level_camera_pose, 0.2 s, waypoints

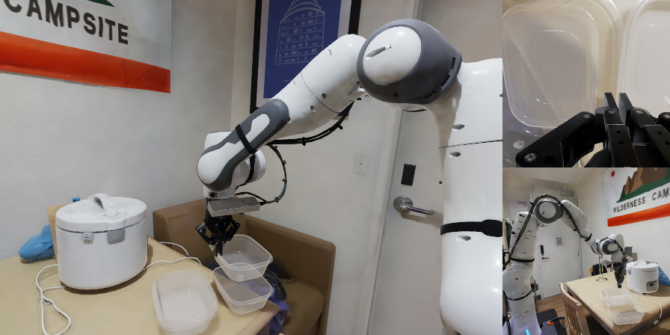R -73 375 717, 2 100 1, -88 2 -48, 9. Camera 548, 1 17 99, 100 -7 0
R482594429502600501412502452009

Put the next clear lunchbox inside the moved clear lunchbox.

R484598431500600500412500452000
